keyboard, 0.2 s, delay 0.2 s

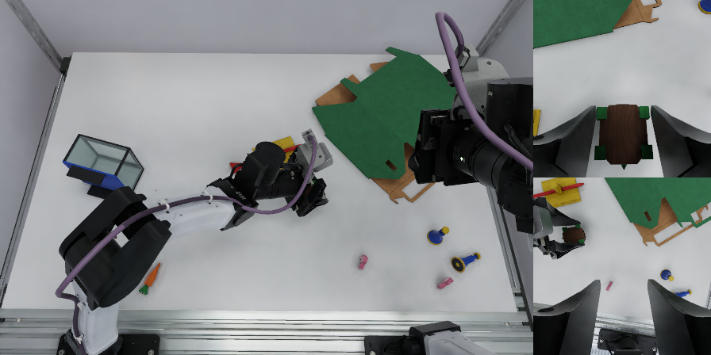R 254 523 272, -10 74 66, 99 2 13, 51. L 115 785 330, 87 41 28, 35 -12 -93, 53. Camera 860, 0 91 42, 100 0 0

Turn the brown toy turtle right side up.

R> a21 f19 s7 i2 q3 j1 x15 L> a7 f2 s2 k4 q4 j2 x41
